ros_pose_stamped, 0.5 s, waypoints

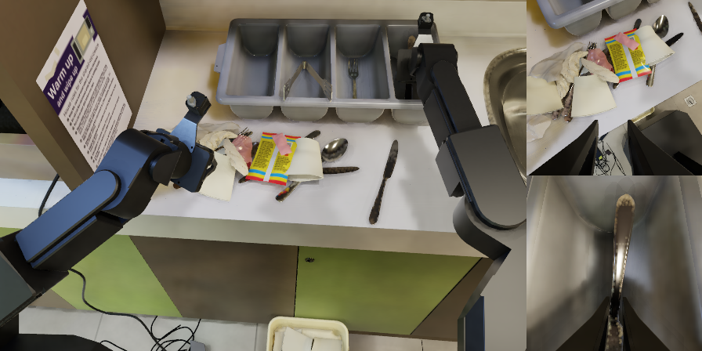R 766 -165 953, 64 1 -77, 0 -100 -1, 12. L 404 240 1062, 54 -29 -79, -46 -89 1, 29. Camera -15 80 1650, 56 8 -83, 9 -100 -4
right_pose: {position: {x: 0.7657, y: -0.1648, z: 0.9529}, orientation: {x: -0.940, y: 0.000, z: -0.342, w: 0.006}}
right_gripper: {position: 0.0121}
left_pose: {position: {x: 0.4041, y: 0.2399, z: 1.0624}, orientation: {x: 0.920, y: -0.224, z: 0.312, w: 0.081}}
left_gripper: {position: 0.0287}

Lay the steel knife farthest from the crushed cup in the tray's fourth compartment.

right_pose: {position: {x: 0.7648, y: -0.1634, z: 0.9514}, orientation: {x: -0.940, y: -0.005, z: -0.341, w: 0.003}}
right_gripper: {position: 0.0303}
left_pose: {position: {x: 0.4038, y: 0.2396, z: 1.0629}, orientation: {x: 0.919, y: -0.224, z: 0.314, w: 0.081}}
left_gripper: {position: 0.0297}
